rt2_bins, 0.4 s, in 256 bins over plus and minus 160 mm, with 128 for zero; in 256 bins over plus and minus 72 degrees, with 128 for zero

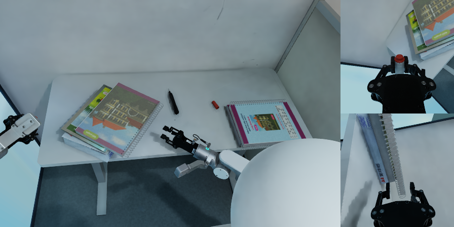R 528 83 92, 58 81 4, 8 -11 99, 45. L 474 508 285, 86 -27 -43, -50 -58 -64, 18. Camera 5 199 920, 59 -14 -79, -11 -99 9

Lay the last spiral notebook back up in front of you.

0 131 138 126 120 122 130 94 129 127 127 128 128 128 255
